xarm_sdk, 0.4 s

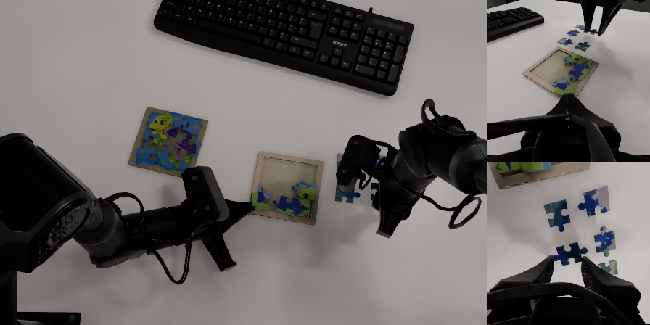R 244 -220 30, 0 -1 -100, 93 -36 0, 41. L 219 4 15, 35 -77 -53, -91 -42 0, 0. Camera 7 -9 852, 33 2 -94, 3 -100 -1
right.set_servo_cartesian([243.9, -220.4, 29.8, 179.7, 0.4, 68.7])
right.set_gripper_position(346)
left.set_servo_cartesian([218.9, 4.4, 15.0, 179.7, -58.1, -65.0])
left.set_gripper_position(0)

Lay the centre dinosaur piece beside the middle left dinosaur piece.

right.set_servo_cartesian([240.6, -224.0, 17.5, 180.0, 0.6, 69.9])
right.set_gripper_position(456)
left.set_servo_cartesian([218.0, 6.2, 12.1, 179.0, -56.4, -64.3])
